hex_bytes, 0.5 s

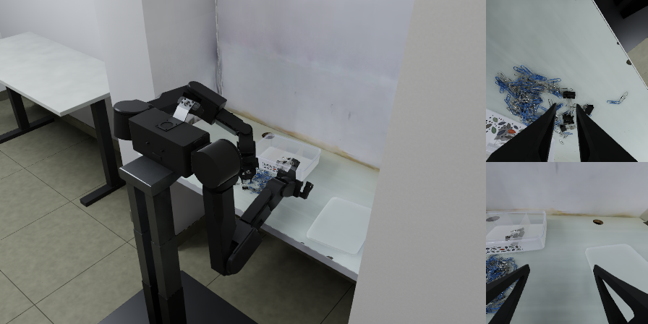R 228 1094 1461, 61 36 71, 76 -1 -65, 99. L 14 1163 1567, 1 100 0, -100 1 -5, 31. Camera 1214, 0 56 83, 100 0 0

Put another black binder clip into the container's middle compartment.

80080080080080080001D8078118B1800800800AFD
